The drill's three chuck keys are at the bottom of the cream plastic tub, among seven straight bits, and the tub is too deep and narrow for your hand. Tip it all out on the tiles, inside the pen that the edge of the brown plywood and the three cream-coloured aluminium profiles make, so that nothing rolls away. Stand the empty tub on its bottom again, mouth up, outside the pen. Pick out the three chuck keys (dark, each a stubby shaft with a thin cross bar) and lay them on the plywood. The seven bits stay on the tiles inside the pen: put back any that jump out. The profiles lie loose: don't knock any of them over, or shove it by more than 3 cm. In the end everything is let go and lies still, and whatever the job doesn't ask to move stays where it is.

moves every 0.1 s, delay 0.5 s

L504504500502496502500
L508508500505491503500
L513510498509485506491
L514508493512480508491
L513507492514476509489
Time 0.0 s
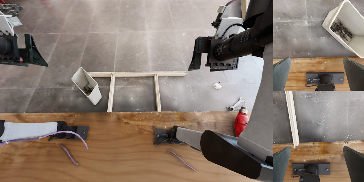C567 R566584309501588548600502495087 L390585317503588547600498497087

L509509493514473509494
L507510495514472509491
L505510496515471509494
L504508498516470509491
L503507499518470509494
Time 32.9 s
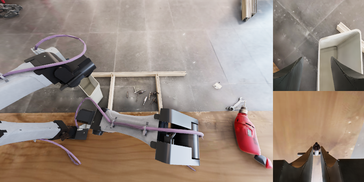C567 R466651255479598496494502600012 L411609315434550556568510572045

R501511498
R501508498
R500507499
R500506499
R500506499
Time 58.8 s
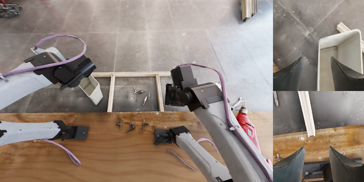C567 R545627286505594535599499488040 L411608314434550556568510572046

R495490507503496503500
R494490507503496503500
R494490507503496503500
R494490507504496503500
R494490508504496503500
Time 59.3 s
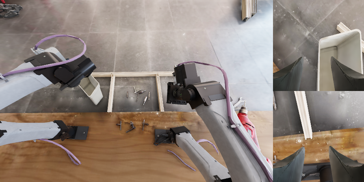C567 R547626287506593535599498490040 L411608314434550556568510572046

R494490507503496503500
R495491506503497502500
R494490507503497502500
R494491506503497502500
R494491506503497503500
R494491506503497503500
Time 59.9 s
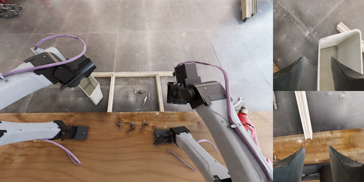C567 R547626288505593536600498490040 L411608314434550556568510572046

R494491506503496503500
R494490506503496503500
R494491506503497503500
R494490507503497503500
R494491506503497502500
R495491506503497502500
R495490506503497503500
R494491506503497503500
R494491506503497503500
R494491506503497503500
R494491506503497503500
R494491506503497503500
R494491506503497503500
R494491506503497502500
R495492506503497502500
R497495504502497501500
R497496503
R497496502
R497496503
R497496503
R498496502
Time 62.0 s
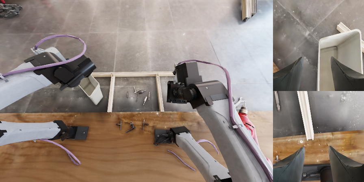C567 R547625289503593537600500491040 L411608314434550556568510572046

R498496502
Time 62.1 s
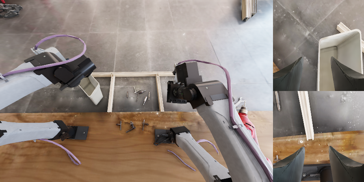C567 R547625289503593537600500492040 L411608314434550556568510572046

done
